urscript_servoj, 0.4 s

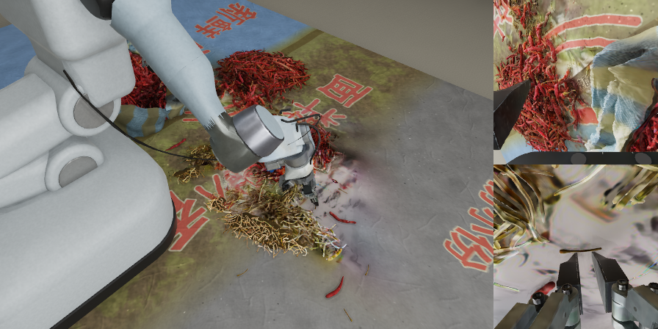R joints -52 41 -19 73 -69 2 -47, 378 -469 11, 26 -29 -92, 76 65 1, 14. L joints 45 -17 31 -108 30 -3 23, 379 218 202, 39 -43 -81, -65 49 -58, 101. Camera -344 -845 990, 51 48 -72, 69 -73 0
servoj([-0.9010, 0.7089, -0.3270, 1.2827, -1.2108, 0.0383, -0.8216]) # right
rq_move(220) # right
servoj([0.7849, -0.2936, 0.5345, -1.8907, 0.5219, -0.0509, 0.4038]) # left
rq_move(1) # left

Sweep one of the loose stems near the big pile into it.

servoj([-0.8901, 0.7075, -0.3257, 1.2628, -1.2022, 0.0661, -0.8135]) # right
rq_move(219) # right
rq_move(0) # left
